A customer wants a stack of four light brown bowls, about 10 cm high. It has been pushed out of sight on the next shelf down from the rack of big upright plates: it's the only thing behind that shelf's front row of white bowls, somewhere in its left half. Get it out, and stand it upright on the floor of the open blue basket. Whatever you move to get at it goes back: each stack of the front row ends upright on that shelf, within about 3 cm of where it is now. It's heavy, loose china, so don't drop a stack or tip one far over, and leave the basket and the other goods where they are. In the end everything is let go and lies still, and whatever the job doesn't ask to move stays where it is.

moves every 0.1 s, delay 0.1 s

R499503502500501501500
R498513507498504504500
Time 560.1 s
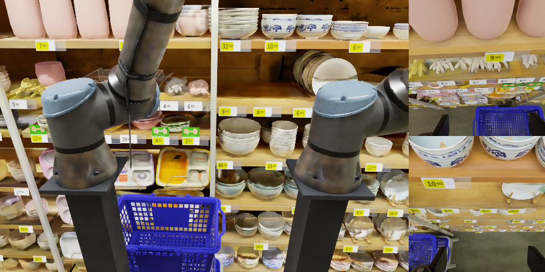C526 R593500488503589545600498497087 L411494493499587549600504496088

R496528515496509508500
R496548524493515514500
R496569531491522520500
R499590536489529526500
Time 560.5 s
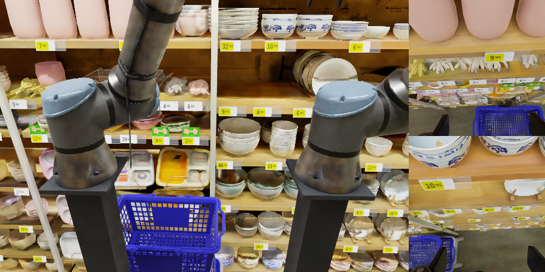C526 R592506491500590543599504491087 L411494493499587549600504496088

R504608536486535531500
R510624531484541536500
R510599522487533529500
R515606513486537531500
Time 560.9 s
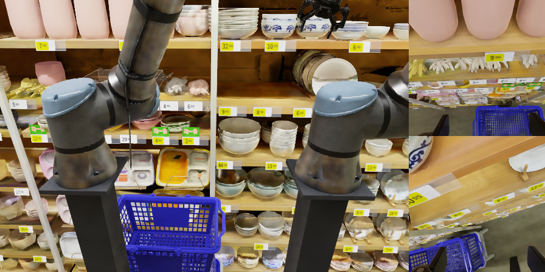C526 R593530500488593535590525464087 L411494493499587549600504496088

R519611502485540534500
R522621491483546540500
R524626477481551545500
R519597477485540536500
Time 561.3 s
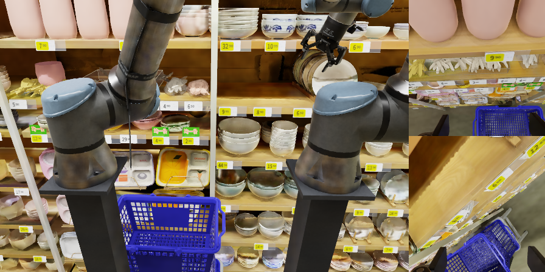C526 R597556502473591531563541434087 L411494493499587549600504496088

R517590465484541537500
R513581455484542539500
R510576445483545542500
R505568437483547545500
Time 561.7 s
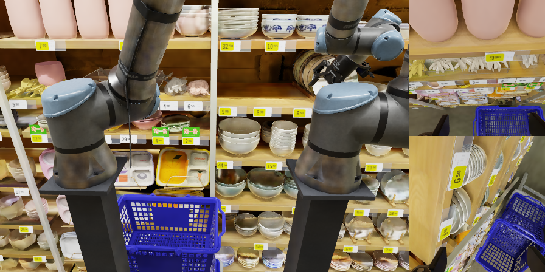C526 R601580494455583532520545413087 L411494493499587549600504496088

R500554434484545545500
R495539435485542543500
R492525440487537540500
R490513448489532535500
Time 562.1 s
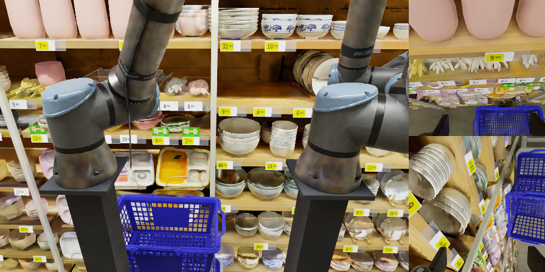C526 R602595479441568543472532410087 L411494493499587549600504496088

R491505458492525529500
R492501469494518521500
R495499481496512513500
R497499489498507508500
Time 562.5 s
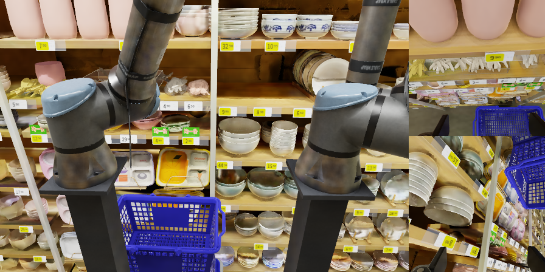C526 R599597469436556552446515417087 L411494493499587549600504496088

R499500494499504504500
R499500497
hold
hold
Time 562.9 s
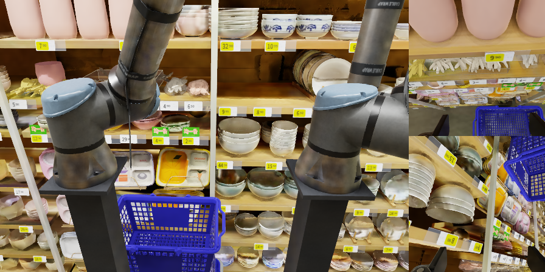C526 R599597467435553555442511420087 L411494493499587549600504496088

hold
hold
hold
hold
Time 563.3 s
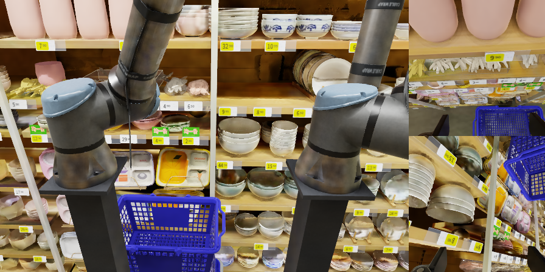C526 R598597466435553555441511420087 L411494493499587549600504496088

R501501502
R503505506500499498500
R505510513500499496500
R508516523500499493500
R509522532500499491500
R511528542501499488500
R511533551502500487500
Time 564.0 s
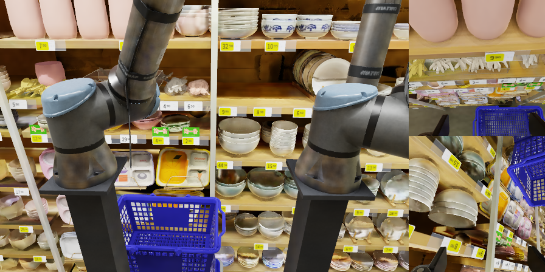C526 R600600471438556554442514420087 L411494493499587549600504496088

R510538559504501485500
R507540565506503485500
R504541570508504485500
R499541572510505486500
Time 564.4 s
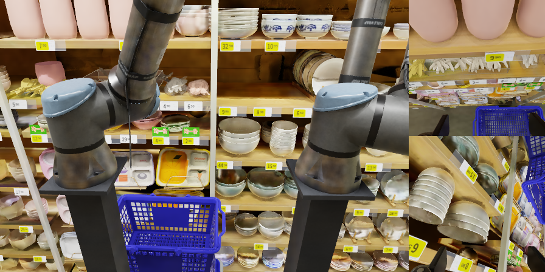C526 R603609484445562556444522420087 L411494493499587549600504496088

R494539572512507487500
R489536570514508489500
R483533566515509491500
R479528559517509494500
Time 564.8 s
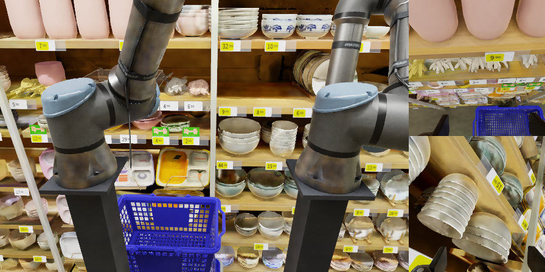C526 R603619501455562564443535426087 L411494493499587549600504496088

R475524552517509497500
R473519543518508499500
R473515534517508501500
R474512526516507503500
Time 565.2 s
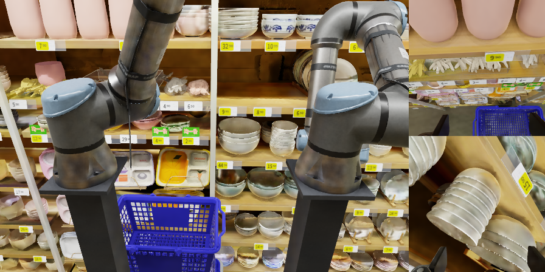C526 R598625514463555575440547436087 L411494493499587549600504496088

R477509519514506503500
R481506513511505504500
R486504508508503503500
R491502505506502502500
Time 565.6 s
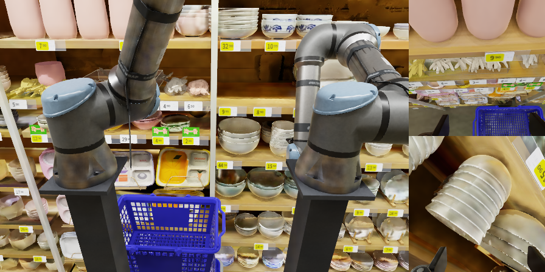C526 R593627520466545583435553445087 L411494493499587549600504496088

R494501503503501501500
R497500502
R498500501
hold
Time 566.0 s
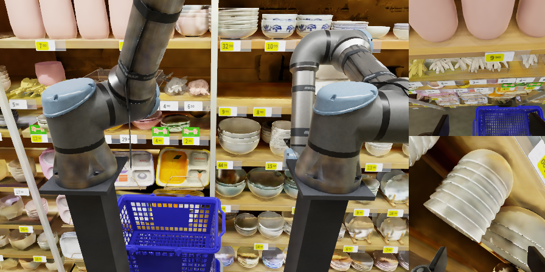C526 R591628520467541585434554448087 L411494493499587549600504496088

hold
hold
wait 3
R499500501502500500482
R497500503503501500482
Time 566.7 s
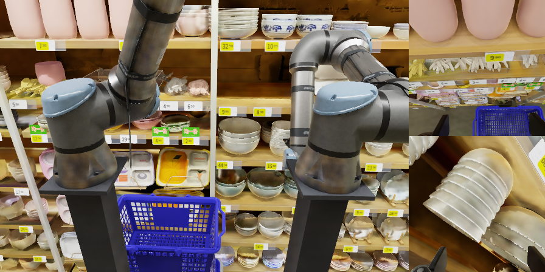C526 R591628521467541585434554448087 L411494493499587549600504496088

R494501508506502500470
R491502512507502500470
R489503515508503500484
R488504517507502500489
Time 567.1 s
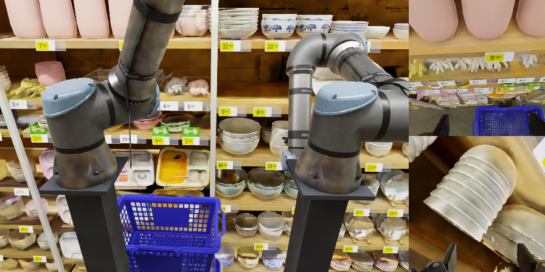C526 R589628522468538587434556451064 L411494493499587549600504496088

R489504519505502500500
R490505520503501500500
R491505521
R492506521
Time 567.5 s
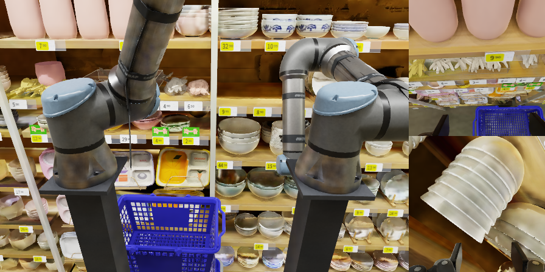C526 R587629527469534589433559455058 L411494493499587549600504496088

R493507520499500500500
R493507519498500500500
R494506518497500500500
R495505517
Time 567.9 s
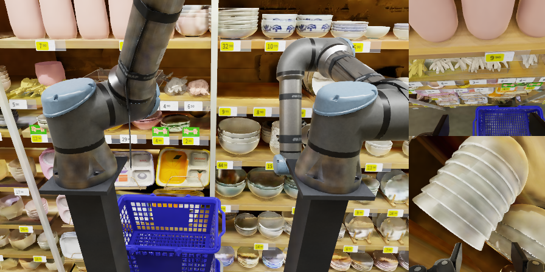C526 R585631531469534589433559454058 L411494493499587549600504496088

R496503514
R496503513498499500500
R497502512
R497502511498499500500
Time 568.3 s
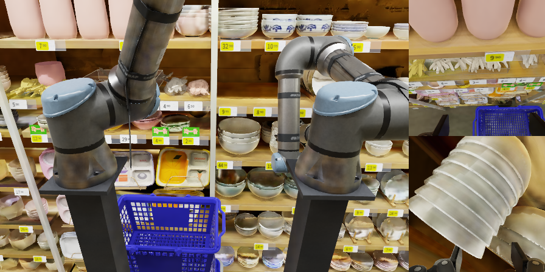C526 R584632535469536588433558453058 L411494493499587549600504496088

R497502511
R497502510498499500500
R497502509
R498501508498499500500
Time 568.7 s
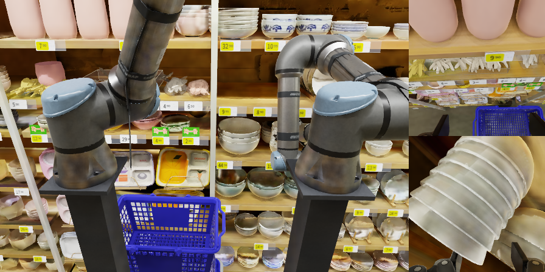C526 R584633537469538587433557452058 L411494493499587549600504496088

R498501508
R498500507
R498500506499500500500
R499500506
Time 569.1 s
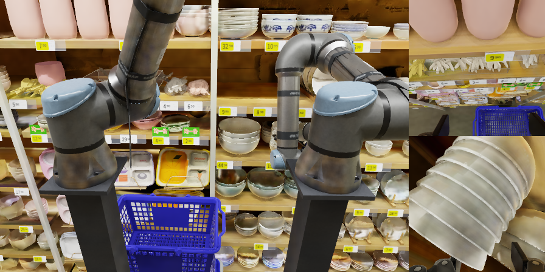C526 R583634539468539586434556450058 L411494493499587549600504496088

R499500505499500500500
R499499505
R499499504
R499499505
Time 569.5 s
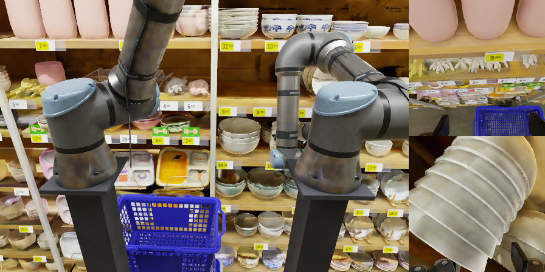C526 R583635540468540586434555450058 L411494493499587549600504496088

R499499505499500500500
R499500505
R499500505
R499500505499499500500
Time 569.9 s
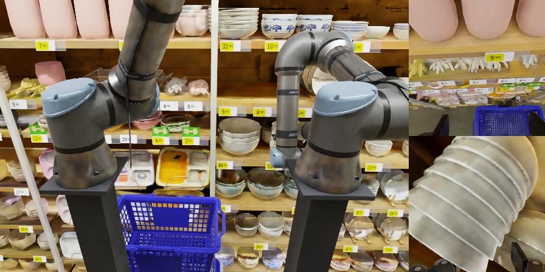C526 R583635540468541586434555449058 L411494493499587549600504496088

R499499505
R499499505
R499499504
R500499503
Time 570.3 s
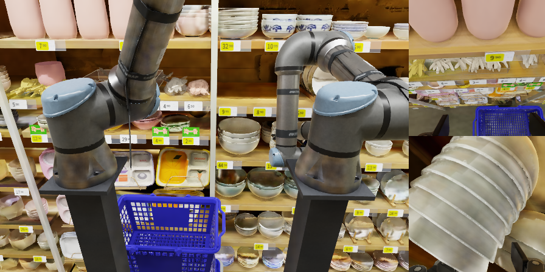C526 R582635541467541585434554448058 L411494493499587549600504496088

R500499502
R500498502
R500498501
R501498501
R501498501
hold
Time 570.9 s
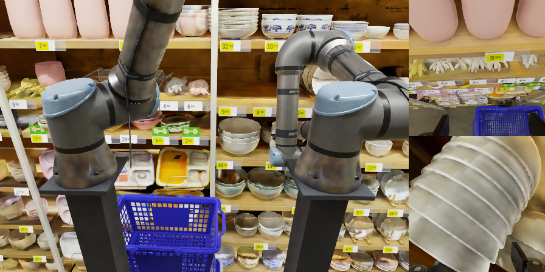C526 R582635542467541585434554448058 L411494493499587549600504496088

hold
hold
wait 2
R499502499499500500460
R498502499499500499460
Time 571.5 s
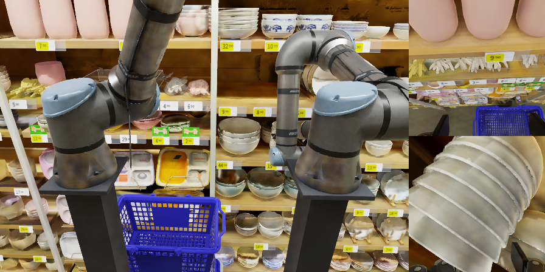C526 R582635542467541585434555448058 L411494493499587549600504496088

R498503499499500499460
R498500498
R498499497499500500460
R499497496499500500471
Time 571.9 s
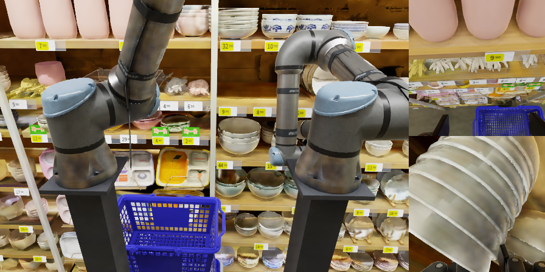C526 R582635542468542585434555448028 L411494493499587549600504496088

R499494496500500500473
R499495497500500500473
R499495499500500500474
R499496500
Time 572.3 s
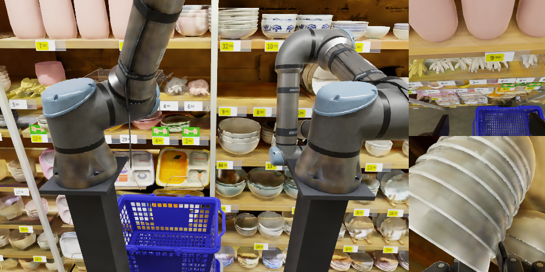C526 R582635541468543585434554448025 L411494493499587549600504496088

R499496500
R499497501
R499497500
R499497501
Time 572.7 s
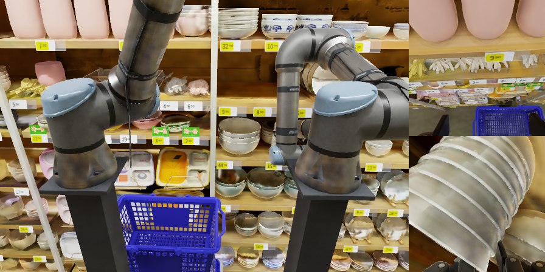C526 R582634541468543584434554447025 L411494493499587549600504496088

R500498501
R500498500
hold
hold
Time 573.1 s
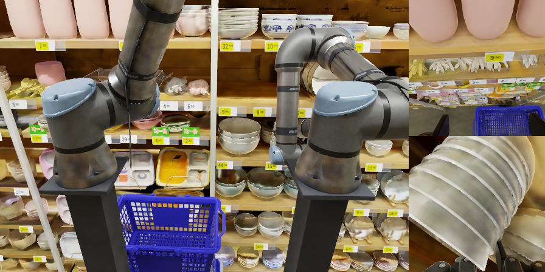C526 R582634541468542585434554448024 L411494493499587549600504496088

hold
hold
hold
hold
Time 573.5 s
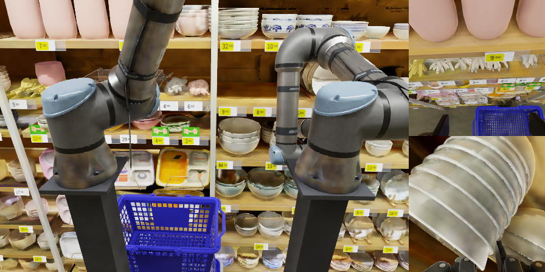C526 R582633541468542585434554448024 L411494493499587549600504496088

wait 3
R500502500499500499490
R499502499498500498490
R499503499497500497490
R498503498496500497490
R498504498495500496490
R498504498495500496490
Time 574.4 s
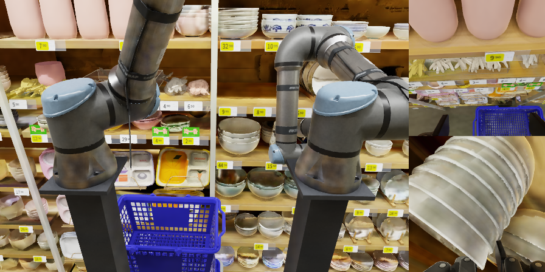C526 R582633541468544584436555447023 L411494493499587549600504496088

R498504498495500496490
R498504498496500497490
R499504498496500497490
R499504498497500498490
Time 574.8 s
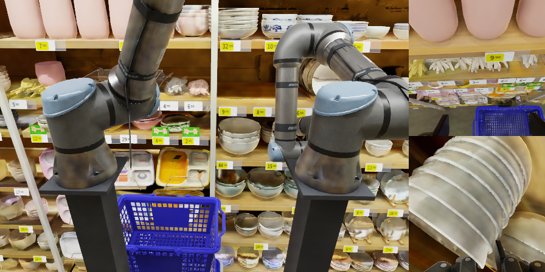C526 R581634541470548582437555445022 L411494493499587549600504496088

R500503498
R500503499
R500503499
R500503499
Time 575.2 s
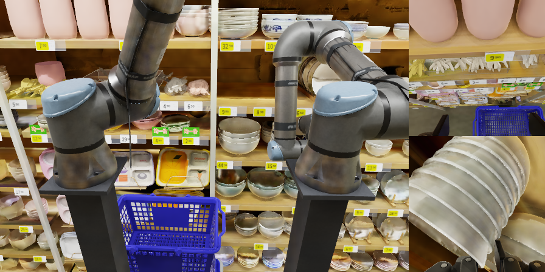C526 R581634540470550581438555444021 L411494493499587549600504496088

R500503499
R500502499
R501502499
R501502499500501500530
R501502499500501500531
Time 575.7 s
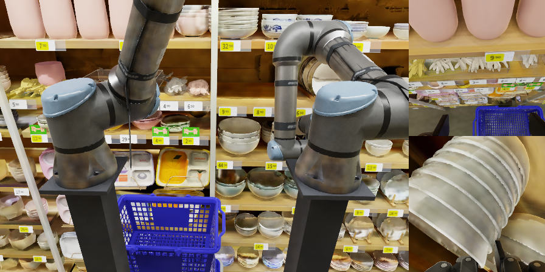C526 R581634540470550581438555444021 L411494493499587549600504496088

R501502499500501500531
R500502499500500501531
R499502499500500501523
R499502499500500501507
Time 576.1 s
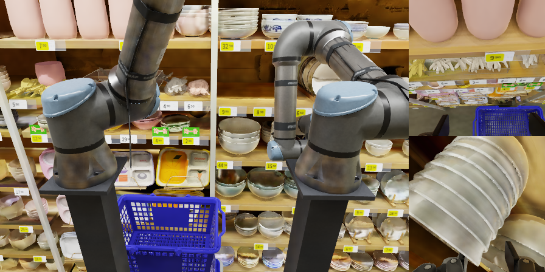C526 R581634540471550582438555444048 L411494493499587549600504496088

hold
hold
hold
hold
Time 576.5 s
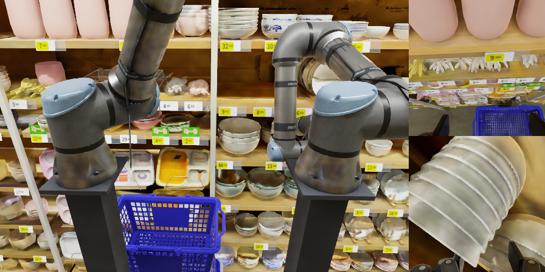C526 R581635540470550582437555444052 L411494493499587549600504496088

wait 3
R502500498501500500500
R503499496503500501500
R506496492506499501500
R509493488509499502500
R508493489508499502500
R509490485508499502500
